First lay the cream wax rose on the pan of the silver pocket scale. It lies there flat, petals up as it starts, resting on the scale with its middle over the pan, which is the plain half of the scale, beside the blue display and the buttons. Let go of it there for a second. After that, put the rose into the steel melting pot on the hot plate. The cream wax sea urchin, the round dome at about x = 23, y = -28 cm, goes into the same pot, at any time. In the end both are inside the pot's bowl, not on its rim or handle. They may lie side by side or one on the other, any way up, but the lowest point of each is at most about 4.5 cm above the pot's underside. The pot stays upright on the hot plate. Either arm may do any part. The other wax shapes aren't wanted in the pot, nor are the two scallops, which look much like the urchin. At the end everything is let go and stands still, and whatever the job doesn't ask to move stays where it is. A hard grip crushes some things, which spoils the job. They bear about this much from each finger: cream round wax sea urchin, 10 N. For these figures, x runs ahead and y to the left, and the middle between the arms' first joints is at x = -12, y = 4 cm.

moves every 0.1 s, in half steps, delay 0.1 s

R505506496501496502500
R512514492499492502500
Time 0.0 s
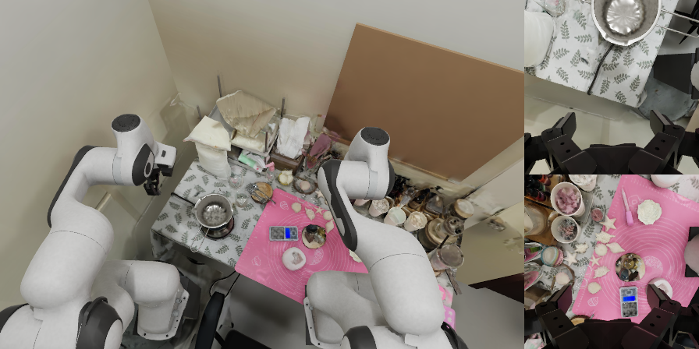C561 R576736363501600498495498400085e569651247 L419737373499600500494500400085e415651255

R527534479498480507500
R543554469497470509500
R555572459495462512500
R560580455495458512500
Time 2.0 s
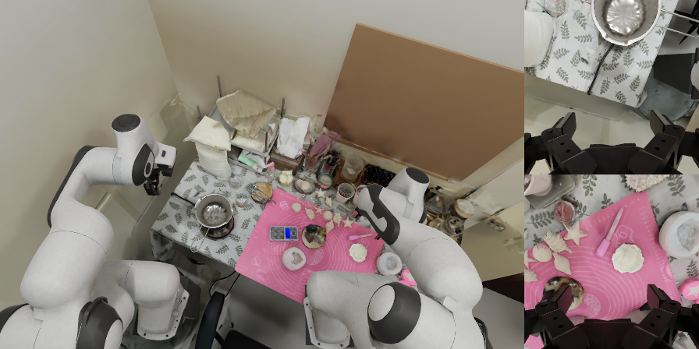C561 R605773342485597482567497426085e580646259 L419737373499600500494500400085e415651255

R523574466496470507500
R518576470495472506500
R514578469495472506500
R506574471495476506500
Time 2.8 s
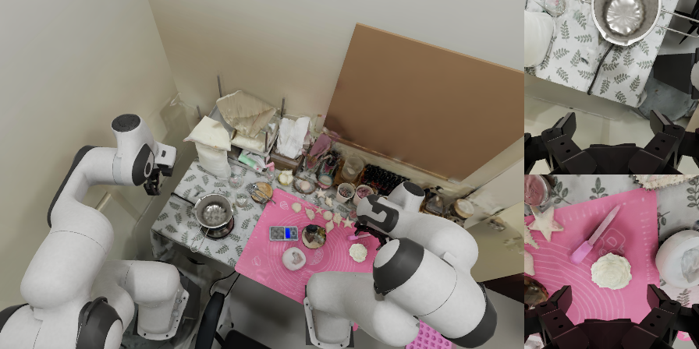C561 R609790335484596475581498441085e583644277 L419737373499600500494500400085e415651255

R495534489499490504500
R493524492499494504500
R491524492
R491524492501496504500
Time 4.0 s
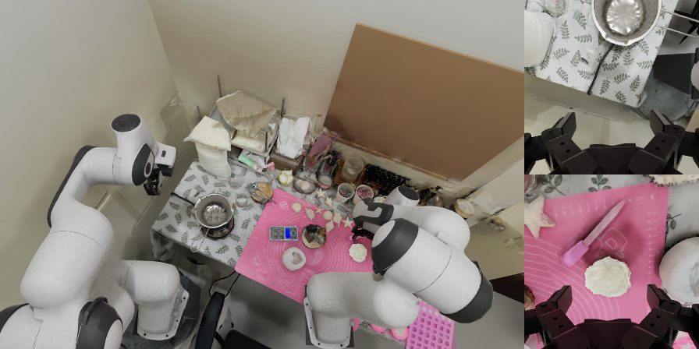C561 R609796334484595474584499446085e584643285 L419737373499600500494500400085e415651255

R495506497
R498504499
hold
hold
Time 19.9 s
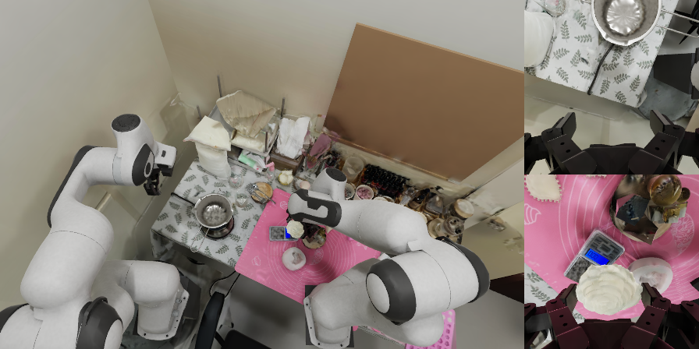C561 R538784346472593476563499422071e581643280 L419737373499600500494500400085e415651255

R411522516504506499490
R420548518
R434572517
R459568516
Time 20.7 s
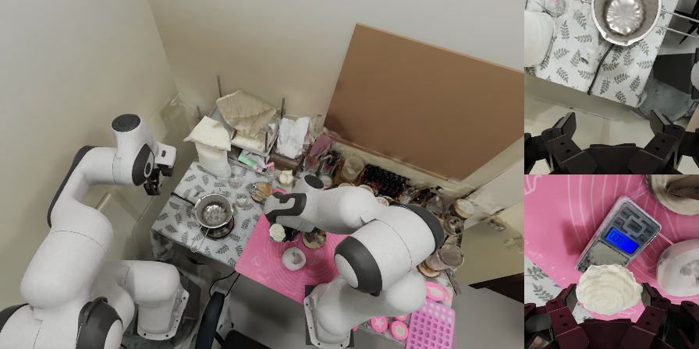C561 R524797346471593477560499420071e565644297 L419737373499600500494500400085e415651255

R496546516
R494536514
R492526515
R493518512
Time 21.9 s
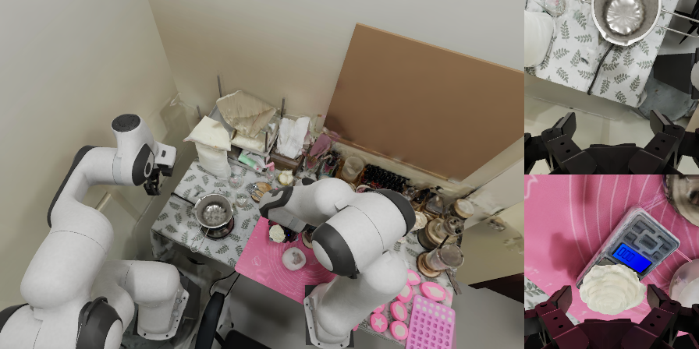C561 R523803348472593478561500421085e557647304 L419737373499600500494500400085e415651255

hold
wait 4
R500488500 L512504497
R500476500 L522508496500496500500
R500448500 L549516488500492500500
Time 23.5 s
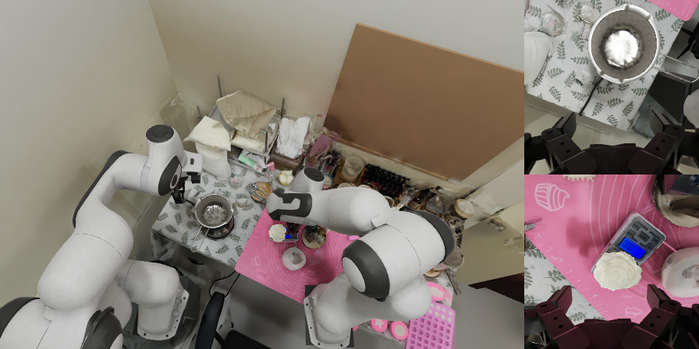C561 R526788353474595482558501419081e572643291 L441743368498600499505499400085e416651255

R573482501499530490469 L589534482503482497500
R560486499500524492478 L573530487501486498500
R563488502499526490488 L575532486502486499500
R568488505501528489500 L580534487499484498500
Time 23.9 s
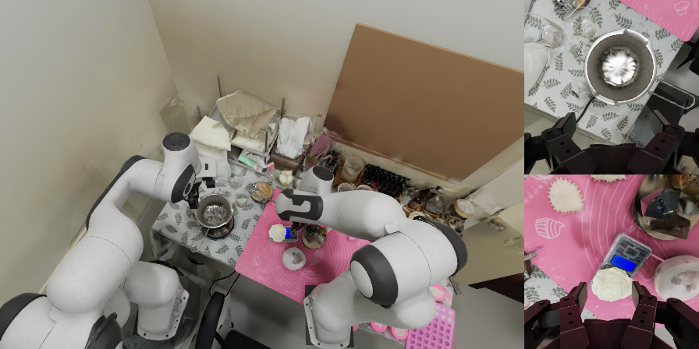C561 R535787355476596485549498413049e575643288 L451746365498600500512500401085e417651255

R576490509502532487500 L589538484499482498500
R562490505503526489500e507500460 L574532489499486498500
R564492506503526489500e506500463 L578532487499486498500
R567492509505528488500 L584532488499484498500
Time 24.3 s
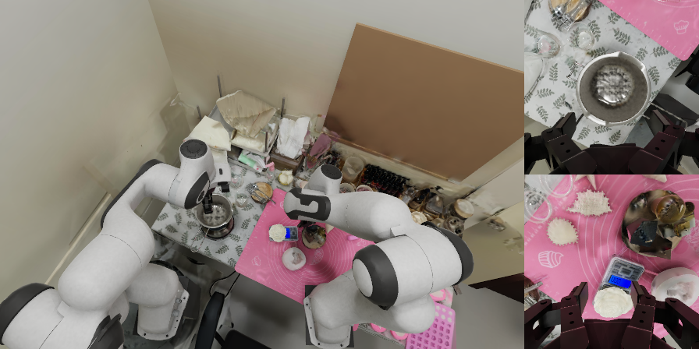C561 R544786358480597488538496408049e576643286 L462750362498600500518500402085e418650258

R577494513504532486500 L596534486499482498500
R563494508505526488500 L581526491499486498500
R563494508505526488500 L585528490499486496500
R565494510504528486500 L589528490499486496500
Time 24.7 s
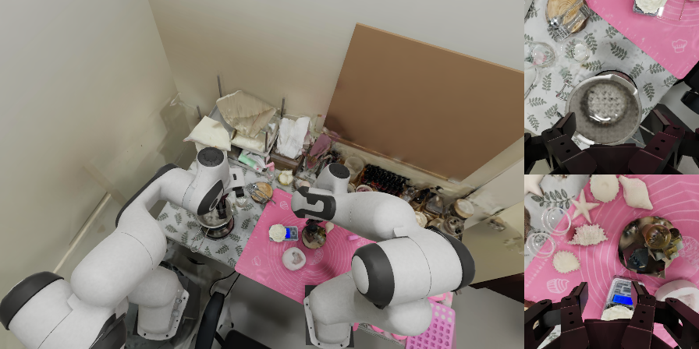C561 R553786362484598492526496404049e575643285 L472754359498600500525501403085e420649261

R575494513506532484500 L600532487499484496500
R561494509505526488500 L585528490497486497500
R564496510505526488500 L588528488497486497500
R564498512504528486500 L592530487497484497500
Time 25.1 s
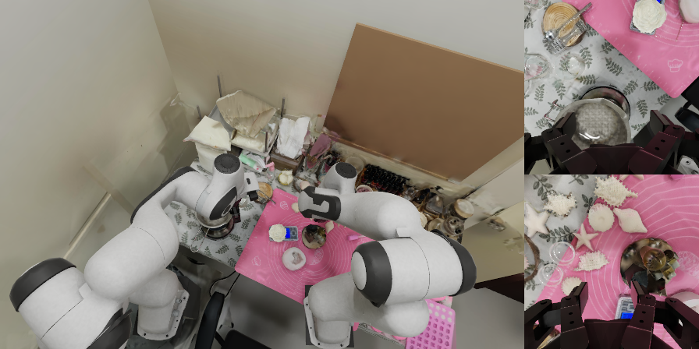C561 R562786365488599495515497401049e575643285 L483758357498600501530501405085e423647266

R574498516504532484500 L602532484497482497500
R560500513502526487500 L586528487497486497500
R556510513502526487500 L586530489497486497500
R552518514502526487500 L588532493497484497500
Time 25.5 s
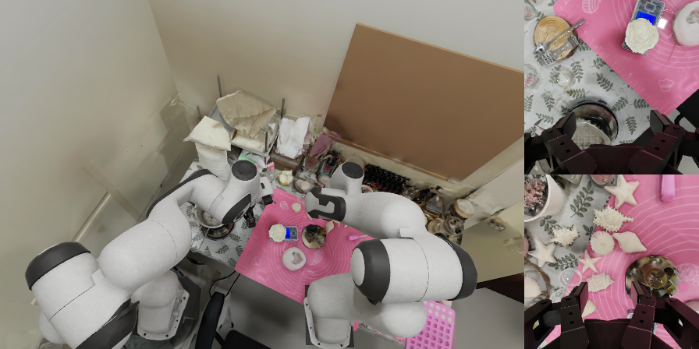C561 R571786367493600499503499400049e575643285 L495761354499600500537501407085e426646272

R553528518502528485500 L596534492499484496500
R543526512500522487500 L580528495498488499500
R534538511500516492500 L580536495498486499500
R528548509498510494500 L582544496498484499500
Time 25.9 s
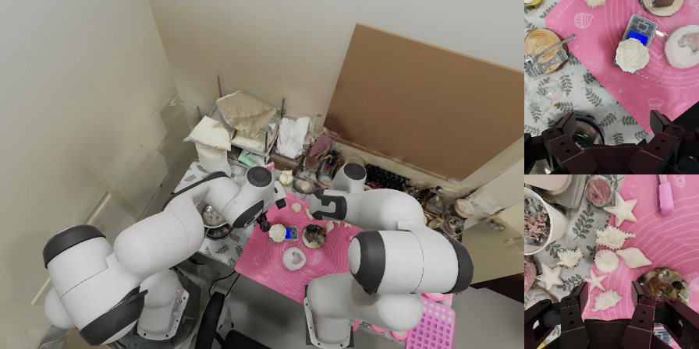C561 R576789369498600501493500400049e574643290 L505765351499600500543501410085e429645280

R525560507499506496500 L590552494498482499500
R523552506499506496500 L577544494497486497500
R518544503498506499500 L571558493494486495500
R516534504 L566570497494484495500
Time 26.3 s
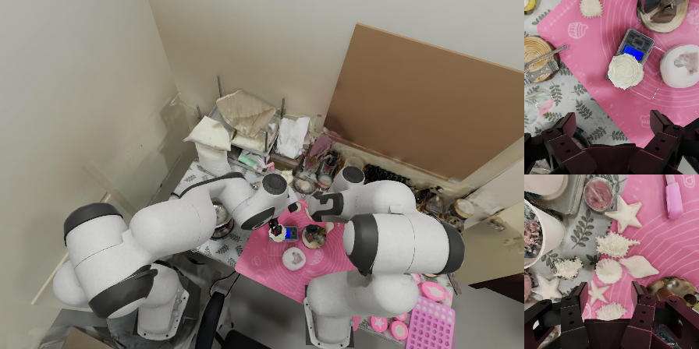C561 R578796370500600500492500400049e574644298 L515771349498600502549502413085e433645293

R512526505 L562580496494482495500
R509520503 L557572494494484495500
R507514502 L548568492492486494500
R506508500 L538562493494488495500
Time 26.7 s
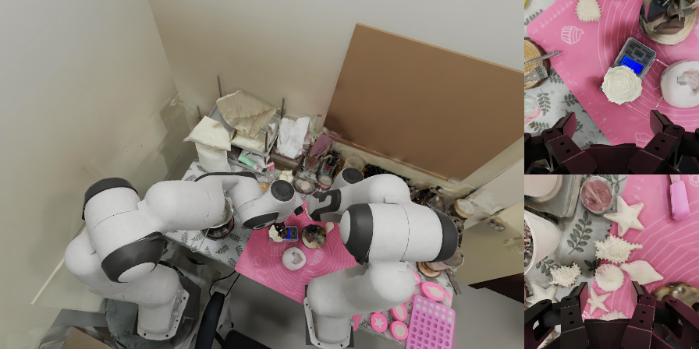C561 R579799370500600500490500400049e573645303 L520780349498600502555502417085e435648307

R504504501 L530556495494490495500
R504502501 L524552497497492497500
R504502501 L522544498497494497500
R504502501 L521538500497494497500
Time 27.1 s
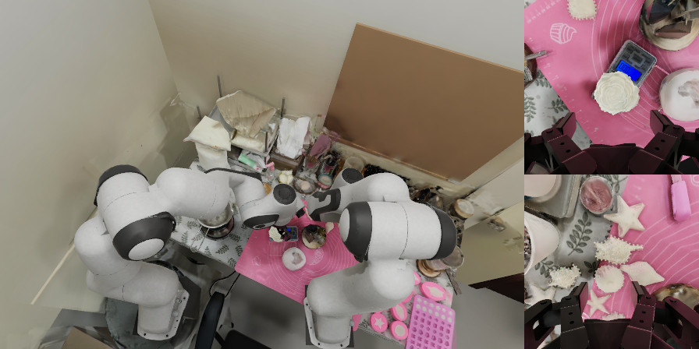C561 R579799370500600500490500400049e573645304 L521787349499600501558501419085e437650316

R504502501 L519526501
R504502501 L517524501
L515524502
L515526502501496498500
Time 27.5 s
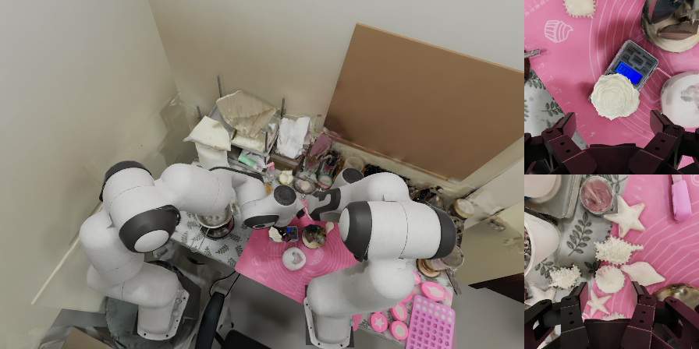C561 R579799370499600500490500400049e573645304 L522790349499600500559500420085e438652319

L515528500
L515524500
L515518500
L515512502
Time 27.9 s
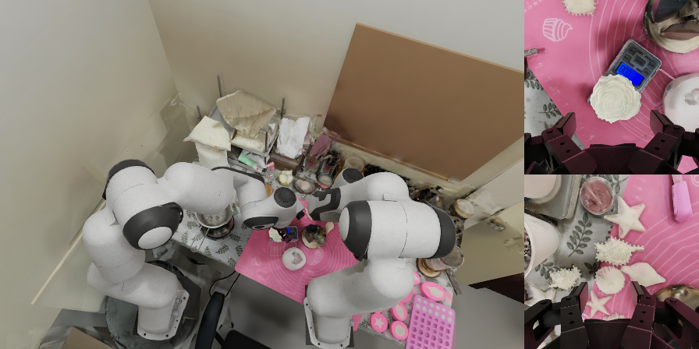C561 R580800370500600500490500401049e573645304 L522792348498600500560501420085e439653320

L513510502
L513508502
L511508501
L508506500
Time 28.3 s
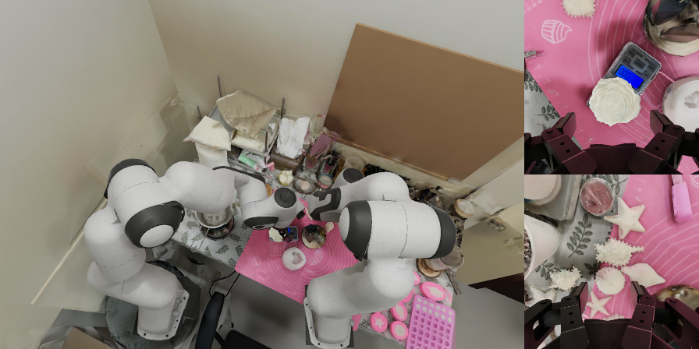C561 R580800370500600500490500401049e573645304 L523793349499600500561501421085e440654322

L504504499
hold
hold
hold
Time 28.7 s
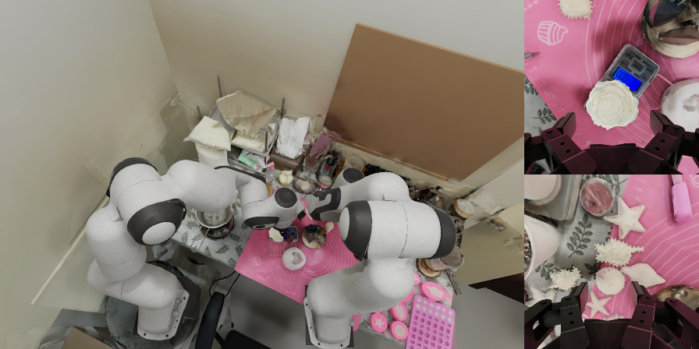C561 R580800370500600500490500401049e573645304 L524794348500600500561500421085e440654323

hold
R493506504500498500495
R488512510500498500495
R487522512500500500495
R486532510
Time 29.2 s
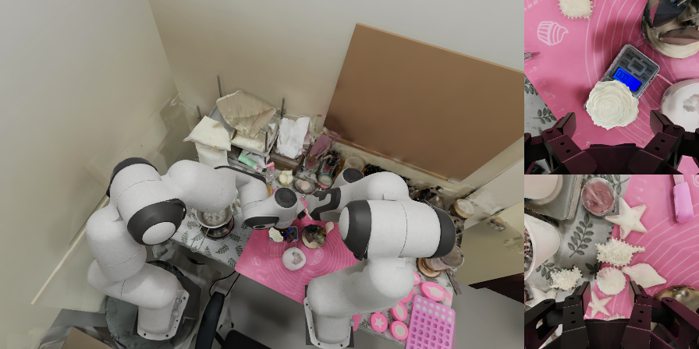C561 R580800371499600500490500400044e573646306 L524794348500600500561500421085e440654323

R488532508
R489530505
R491524505
R493518504
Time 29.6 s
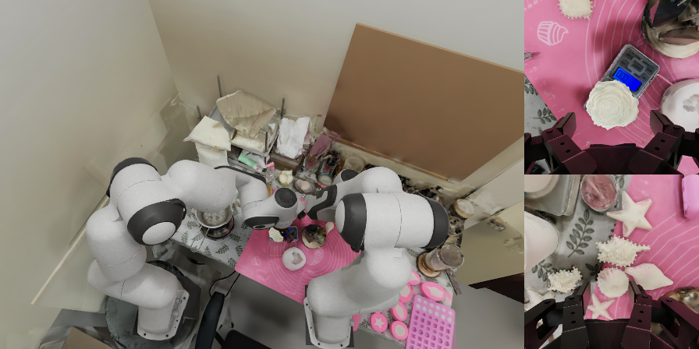C561 R579804371500600500490500401044e572647310 L524794348500600500561500421085e440654323

R493512504
R492508502
R492504502
R492504502
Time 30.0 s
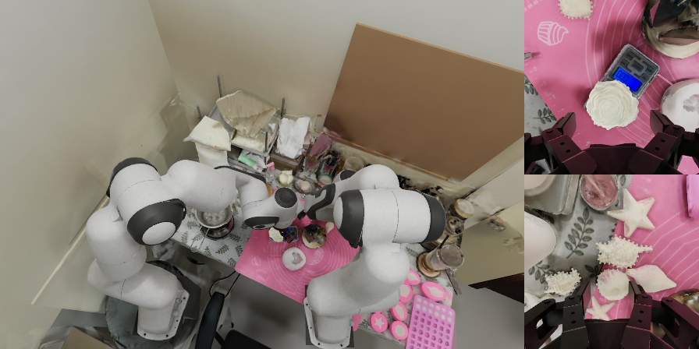C561 R579805371500600500490500401044e571648312 L524793349500600500561500421085e440654323

R493504498500500500506
R496504495500500500506
R499504490
R502504485
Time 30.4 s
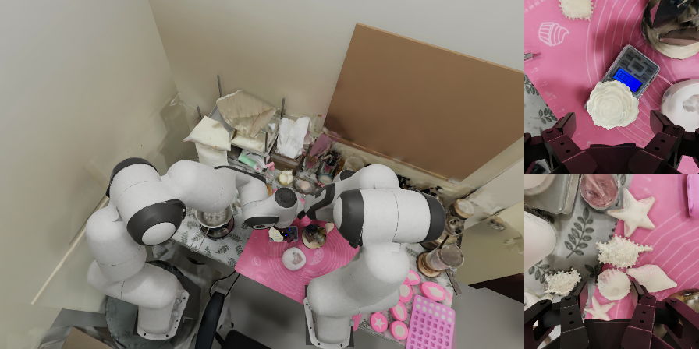C561 R579805371500600500490500401050e571648312 L524793349500600500561500421085e440654322

R504504480
R505504475
R505504475
R506504477
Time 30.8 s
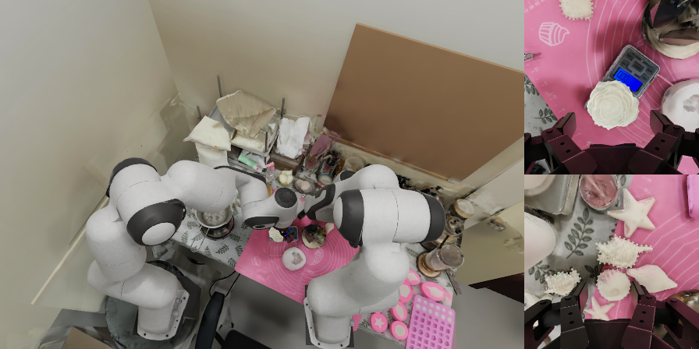C561 R579805371500600501490501400050e571648312 L524793349500600500561500421085e440654322

R504504478
R504504478
R503504482
R502504487
R502506493
R499506498
R499510498 L502508499499498498500
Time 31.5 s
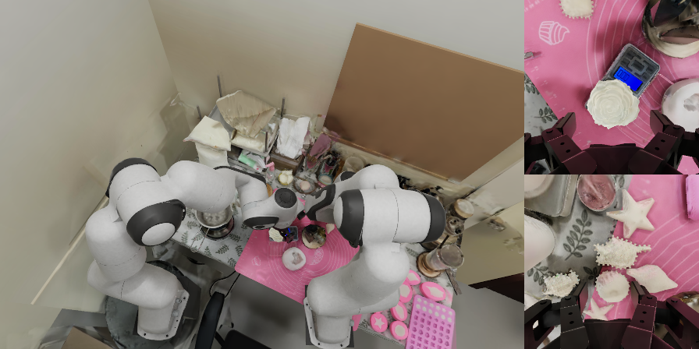C561 R580805371500600501490501401050e572648312 L524793349500600500561500421085e440654322

R499514496 L502516499499496498500
R500516494 L502528499499492498500
R500516494 L504538501500492500500
R500516494 L504544501498492499500
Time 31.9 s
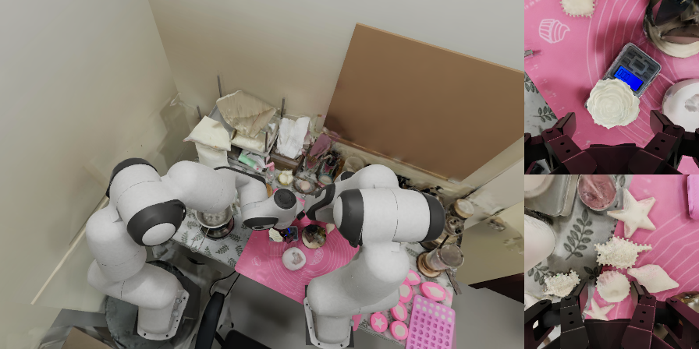C561 R580806371500600501490501401050e571648313 L523795348500600501562501422085e441654323

R500516494 L508542500498492499500
R500516494 L509540502496494499500
R500514494 L509536503
R501514496 L512534505
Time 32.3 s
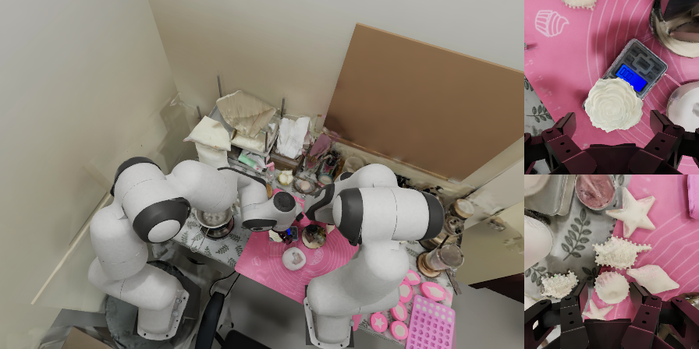C561 R580807370500600501490500401050e571649314 L522799348499600501564501423085e442656324

R501510498 L514528506
R499510498 L514530506
R498508501 L515530508
R497506503 L515528508
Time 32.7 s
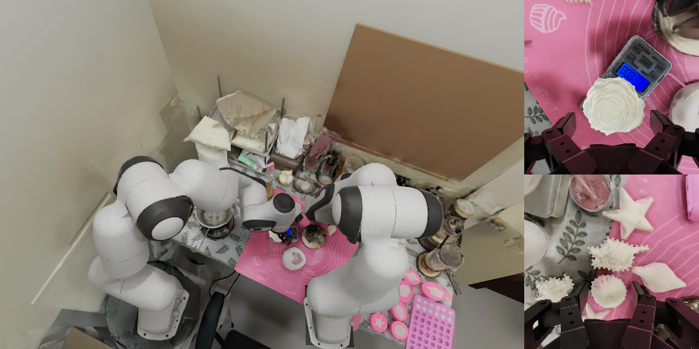C561 R580808370500600500490500401050e571649315 L522801348499600501565501424085e443657326

R497506503 L515524508
R497506503 L514520506
R497506503 L514516506
R497506503 L515514508
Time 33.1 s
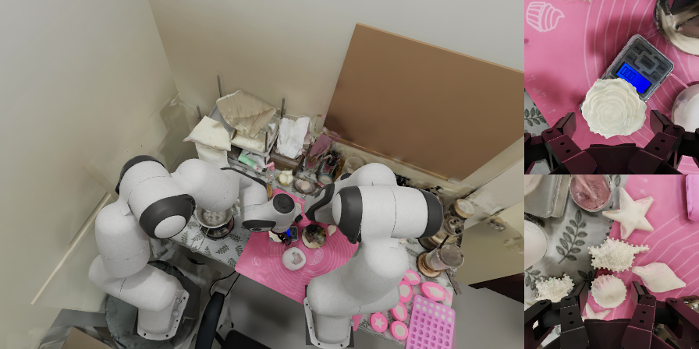C561 R580808370500600500490500401050e571649315 L522802348499600500565501424085e444658327

R497506503 L512512507
R497506503 L509510503
R497506503 L507508502
R497506503 L502502499
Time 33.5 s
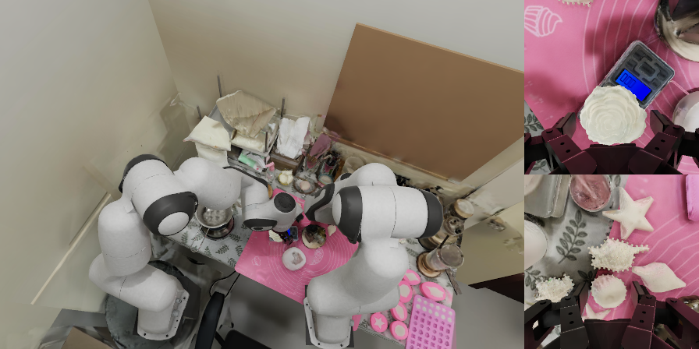C561 R580808370500600500490500401050e571649315 L524804349500600499565500424085e445659329

R497506503
R497506503 L498496501
R497506503 L498496501
R497506503 L498496501
R497506503 L498496501
R497506503 L498496501
R497506503 L498496501
R497506503 L498496501
R497506503 L498496501
R497502503 L496494501
R497498503 L496492501
R497498503 L496494499
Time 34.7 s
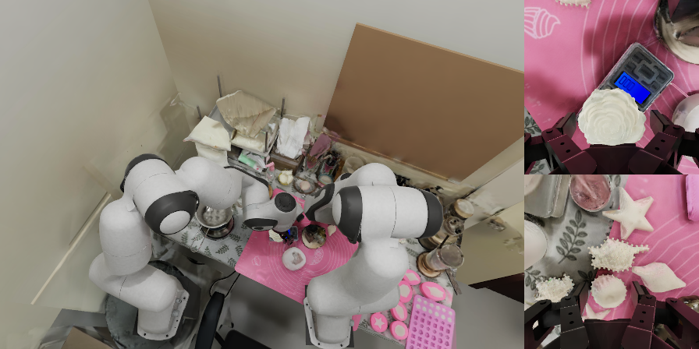C561 R580808370500600500490500401050e571649315 L525804349500600499565500424085e445660329

R497498503 L495496497
R497498503500500500492 L494498495500500500465
R497498503500500500492 L494500495500500500465
R496496501500500500494 L494500495500500500468
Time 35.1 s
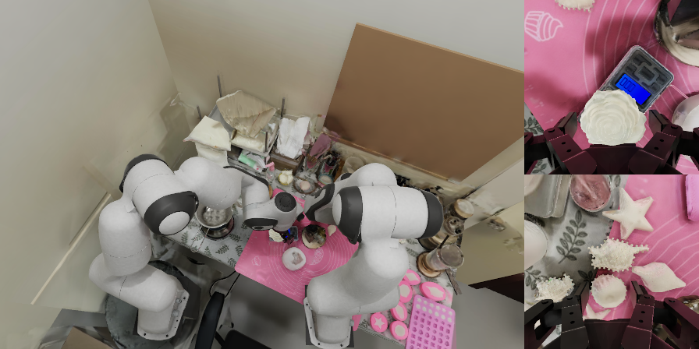C561 R580807370499600500490500401042e571649315 L525803349500600500565500424072e445659329

R498496501 L494500495500500500478
R498496501 L494502493498500501479
R498496501 L494502495498500501479
R498496501 L497502497498500501479
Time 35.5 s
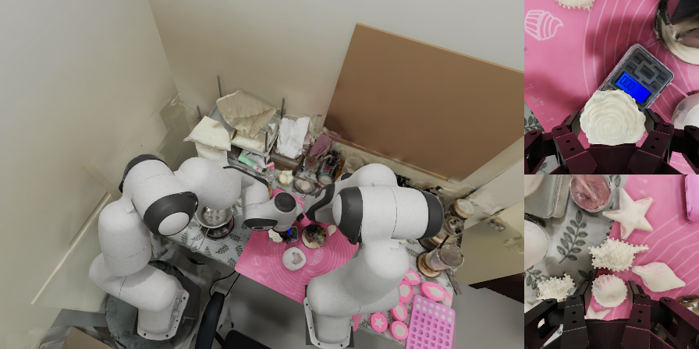C561 R580807370500600500490500401042e571649314 L524803349500600500565500424071e445659329

R498496501 L497502497
R498496501 L497502497
R496496501 L497502497
R496496501 L497502497
R496488501 L497490497
R496478501 L497478497
R496460499 L498442499
